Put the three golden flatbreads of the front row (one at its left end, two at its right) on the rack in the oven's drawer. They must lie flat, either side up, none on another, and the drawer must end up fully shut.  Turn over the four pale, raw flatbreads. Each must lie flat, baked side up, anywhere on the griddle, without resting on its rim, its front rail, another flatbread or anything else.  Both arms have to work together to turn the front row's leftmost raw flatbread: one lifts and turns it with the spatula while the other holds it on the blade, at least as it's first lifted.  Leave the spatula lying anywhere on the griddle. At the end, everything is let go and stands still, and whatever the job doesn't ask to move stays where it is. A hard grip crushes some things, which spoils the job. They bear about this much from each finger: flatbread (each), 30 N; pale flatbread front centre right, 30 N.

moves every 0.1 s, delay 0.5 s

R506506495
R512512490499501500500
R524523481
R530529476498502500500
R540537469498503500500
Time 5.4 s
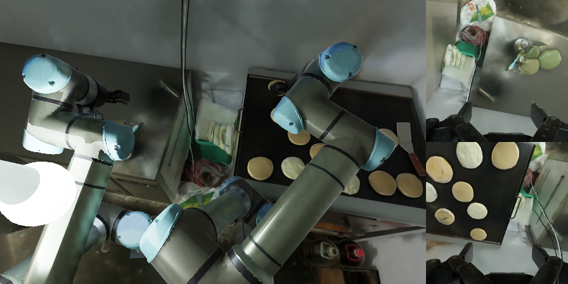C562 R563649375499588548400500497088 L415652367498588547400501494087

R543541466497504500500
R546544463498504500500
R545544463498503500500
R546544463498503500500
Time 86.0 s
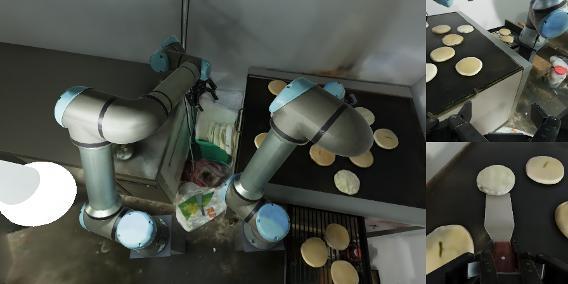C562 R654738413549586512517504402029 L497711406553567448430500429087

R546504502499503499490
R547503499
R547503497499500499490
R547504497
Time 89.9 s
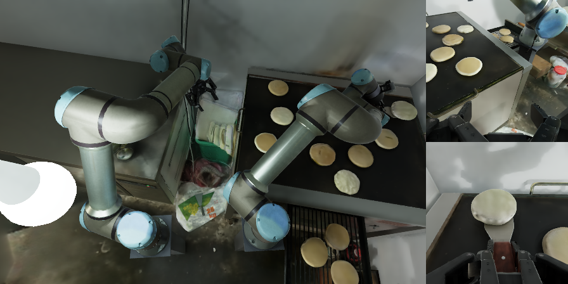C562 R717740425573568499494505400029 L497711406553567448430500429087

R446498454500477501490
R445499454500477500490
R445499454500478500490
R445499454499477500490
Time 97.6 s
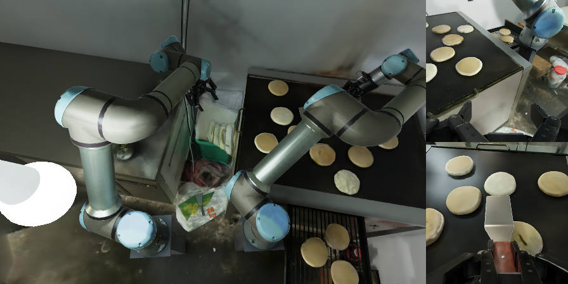C562 R654728426447585495499505600029 L497711406553567448430500429087

R472518499500500501490
R462510498500500503490
R455505498500500505490
R455505499500500505490
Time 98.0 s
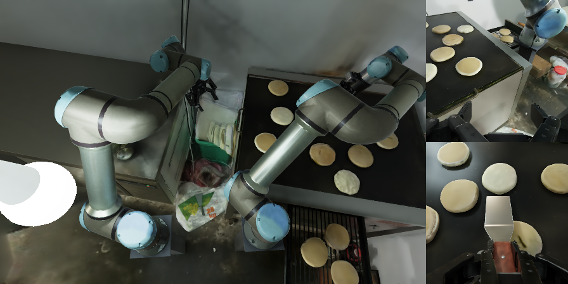C562 R647730426462593497499502600029 L497711406553567448430500429087

R455505499500500505490
R455505499500500505490
R455505498500500505490
R455505498500500505490
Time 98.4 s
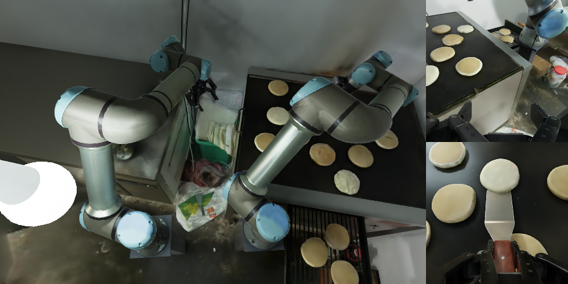C562 R635736426460591497499503600029 L497711406553567448430500429087

R456505498500500505490
R457505498500500505490
R459505498500500505490
R460504499500500504490
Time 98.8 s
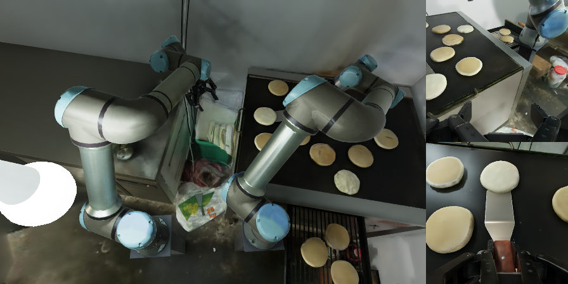C562 R618738425453588497499503600029 L497711406553567448430500429087

R463504499500500504490
R465503499500500503490
R469503498500500503490
R472502499500500503490
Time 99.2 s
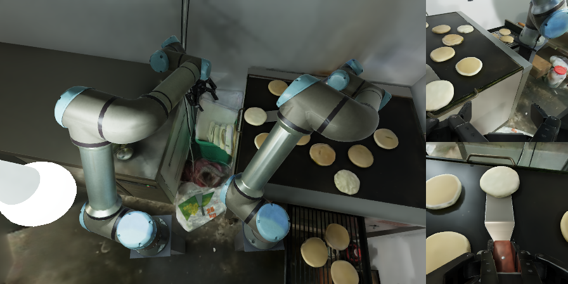C562 R602741425447585496498503600029 L497711406553567448430500429087

R487502500500500506490
R500502501500500508490
R514499501500500511490
R518494501499500513490
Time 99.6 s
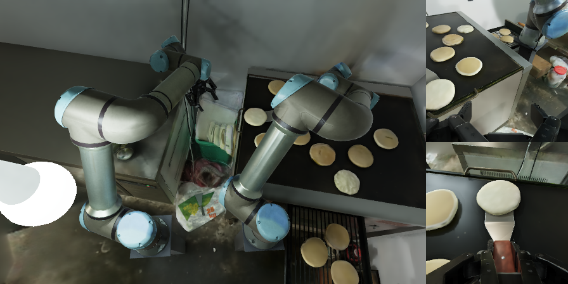C562 R590743424444583496498503600029 L497711406553567448430500429087

R519488501500500511490
R516486501500500507490
R509490500
R504496500
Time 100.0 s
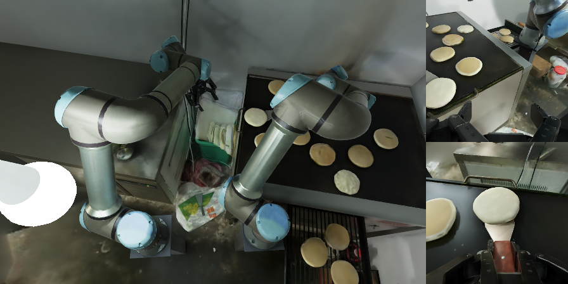C562 R588743424436577496498503600029 L497711406553567448430500429087

hold
hold
R510500500500501500490
R521499500500502500490
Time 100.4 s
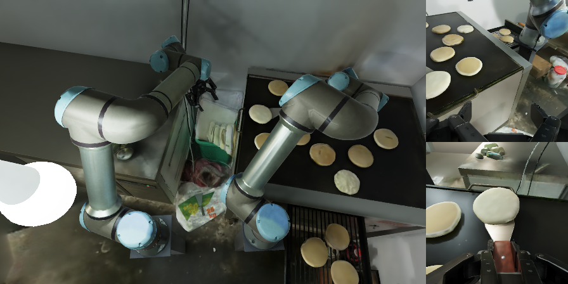C562 R594739425428570496498503600029 L497711406553567448430500429087

R540499501500505500490
R551499501500506499490
R565499501500508499490
R571498501500508499490
R574499501500509500490
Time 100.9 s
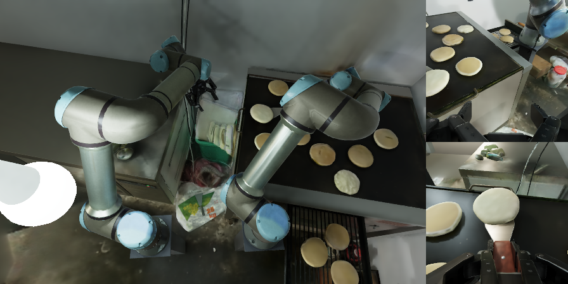C562 R597739424428570497499503600029 L497711406553567448430500429087

R572500501499508500490
R558502501499507498490
R546502501499506497490
R522504500499503494490
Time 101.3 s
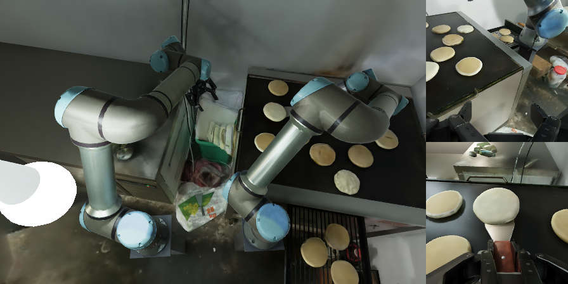C562 R619738425429570504508503600029 L497711406553567448430500429087

R509505500499501492490
R493498501498500486490
R488488503497500481490
R484478503497500477490
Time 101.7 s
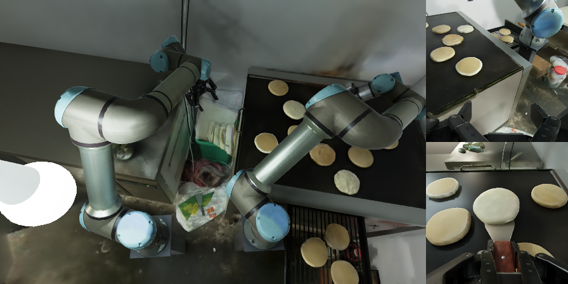C562 R641738425431572509517503598029 L497711406553567448430500429087

R484473503496500476490
R490470502497500477490
R496470502497500478490
R499464501497500478490
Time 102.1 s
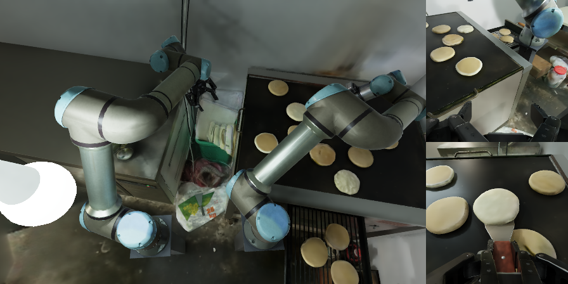C562 R642738425443582508519503598029 L497711406553567448430500429087

R496457501496500476490
R489449502496500478490
R482446503497500480490
R470447505498500485490
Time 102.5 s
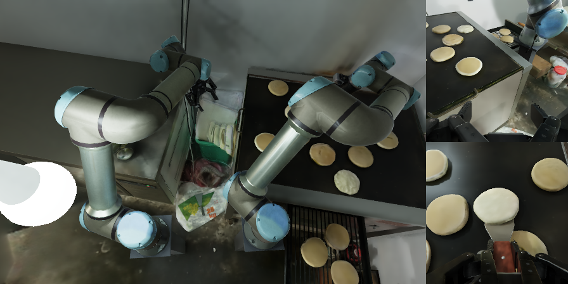C562 R638729426470595504520503598029 L497711406553567448430500429087

R461450506499500489490
R450462508499500494490
R445469509500500496490
R443484510
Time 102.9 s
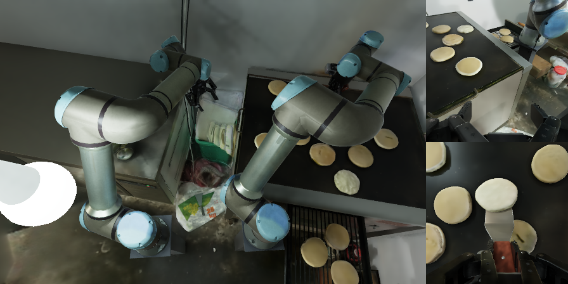C562 R635712426497600498520502598029 L497711406553567448430500429087

R445492509
R454500507
R463500505
R481501502
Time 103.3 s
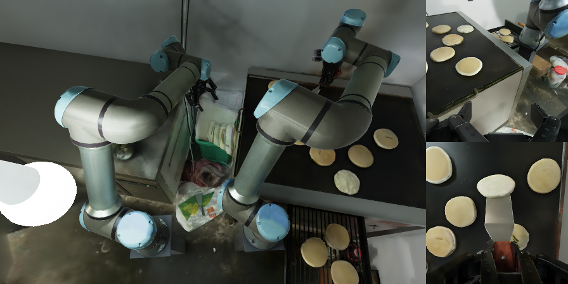C562 R619698429508600496520502598029 L497711406553567448430500429087

R492499501
hold
hold
hold
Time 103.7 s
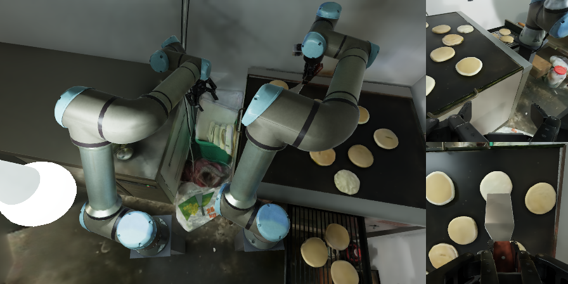C562 R601696432508600497520502598029 L497711406553567448430500429087

hold
hold
hold
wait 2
R507505498500500503490
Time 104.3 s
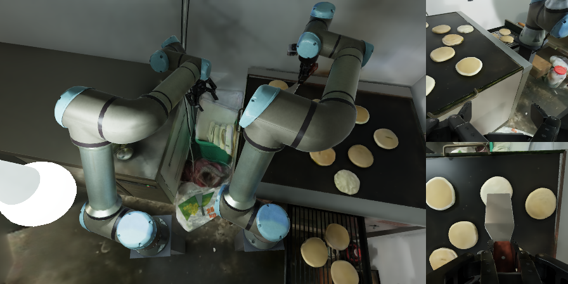C562 R599696433508600497520501598029 L497711406553567448430500429087

R514509496501501506490
R527519492502501511490
R533526490502502514490
R543535486503502519490
R546539484504503522490
R548544483505503523490
R546545484505503523490
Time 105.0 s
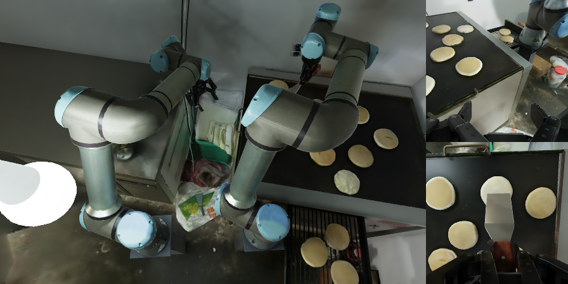C562 R604698431502600498521501598029 L497711406553567448430500429087

R539541486505503520490
R534536487504502517490
R523527491503502512490
R518522493502501510490
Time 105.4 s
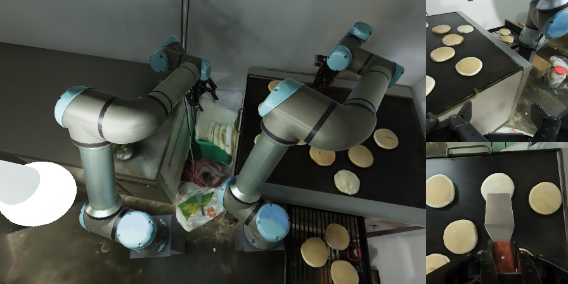C562 R620712426476597504524502597029 L497711406553567448430500429087

R508512497502501505490
R504506498
hold
hold
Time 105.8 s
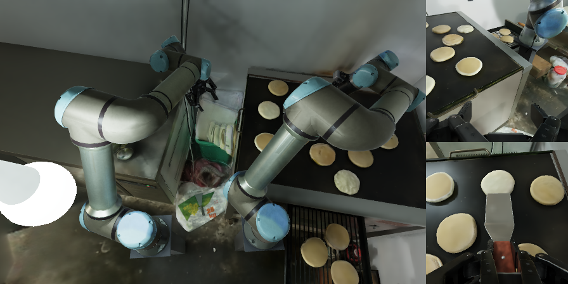C562 R632725421455589510526502596029 L497711406553567448430500429087

hold
hold
R496499501499500497490
R492498502498500493490
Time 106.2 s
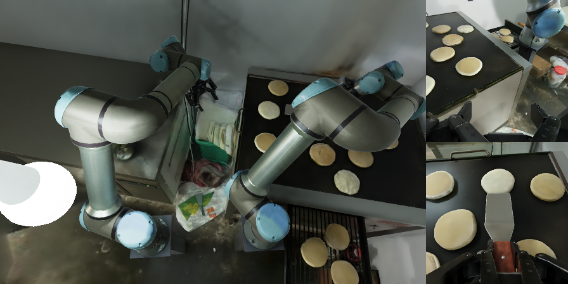C562 R634728420452587512527502596029 L497711406553567448430500429087

R486504504496501489490
R484510504496501488490
R480518505498501493490
R478521505
R471519508501500504490
R464515510501500506490
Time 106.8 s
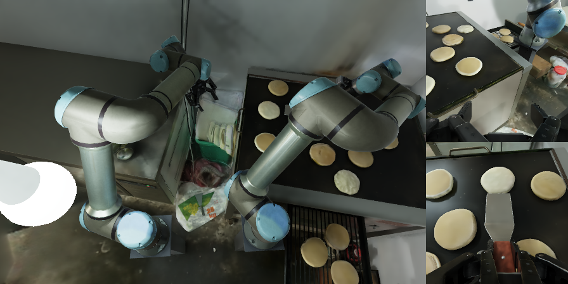C562 R632728420458590510527502596029 L497711406553567448430500429087

R460513511502500508490
R459514511502500508490
R461512511502499508490
R462512510501499507490
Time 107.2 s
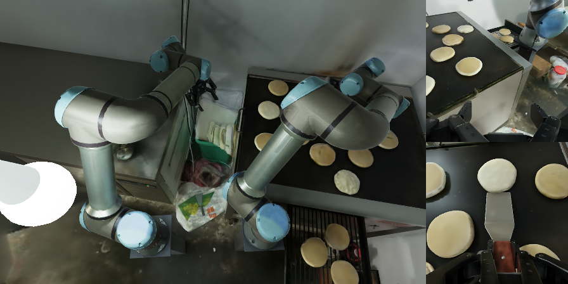C562 R624734422463593509528502596029 L497711406553567448430500429087

R463510509501500506490
R463510509501500506490
R465508509501500505490
R467507509501500504490
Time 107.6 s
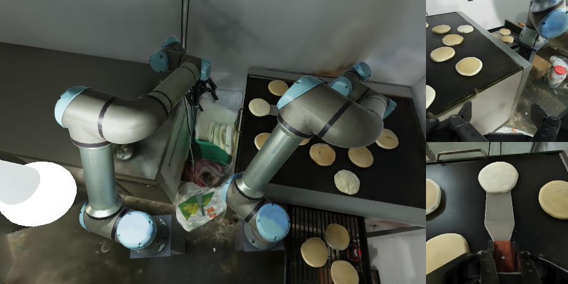C562 R610738427454588512528502596029 L497711406553567448430500429087

R471506508500500503490
R474505507500500503490
R488505503501500506490
R500507500502500509490
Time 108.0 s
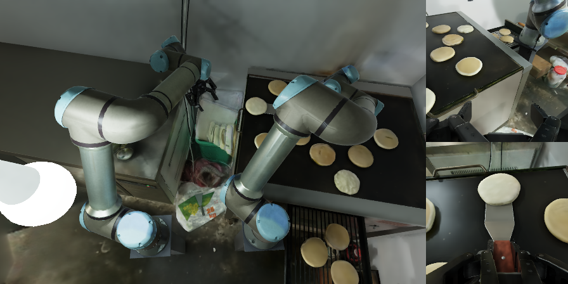C562 R597741430448584513528502596029 L497711406553567448430500429087

R513502496503500512490
R518496496503500512490
R518489495503500510490
R515487497502500506490
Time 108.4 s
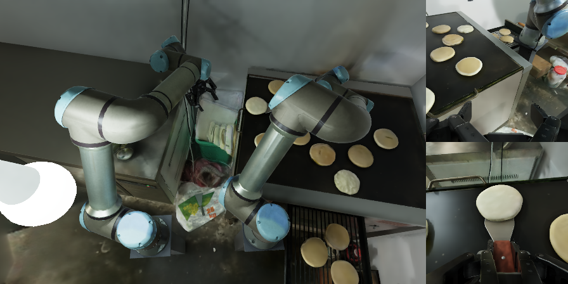C562 R588743433445582514528502596029 L497711406553567448430500429087

R508491498
R504496500
hold
hold
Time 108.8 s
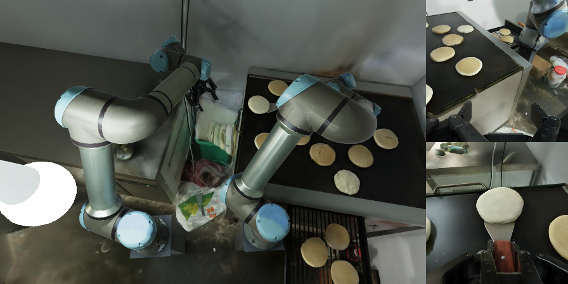C562 R594741431433572517527502596029 L497711406553567448430500429087

R510500499
R520499497500499500490
R538500495500497500490
R548501493499496500490
